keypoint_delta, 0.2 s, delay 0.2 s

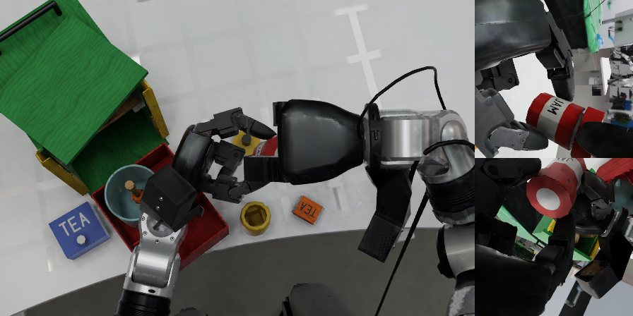R 55 715 173, -23 95 20, -93 -16 -32, 49, tips -10 57 131, -9 116 129, -47 46 60. L 36 755 185, 100 -3 -3, -2 20 -98, 40, tips 0 -60 129, 0 -109 136, -43 -44 60. Camera 951, 0 97 24, 100 0 0

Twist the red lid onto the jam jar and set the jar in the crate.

R499500501459494479544506522i500500500m500500500 L501499501501491539499506459t500500500i500500500
